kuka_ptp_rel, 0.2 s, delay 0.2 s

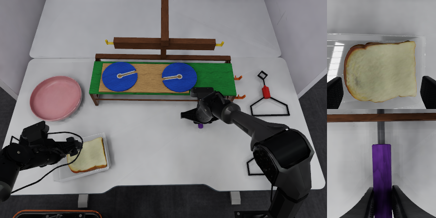R joints 26 116 -71 -10 40 32, 378 -156 37, 20 -1 -98, -1 -100 0, 18. L joints 18 67 -31 -27 43 16, 230 301 130, 37 -20 -90, 24 -92 31, 80. Camera 13 6 849, 45 -2 -89, -1 -100 2

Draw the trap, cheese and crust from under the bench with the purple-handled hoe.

R: PTP_REL {A1 2.31, A2 -3.95, A3 6.97, A4 -1.41, A5 -2.67, A6 3.70}
R: GRIP(0.0)
L: GRIP(80.2)
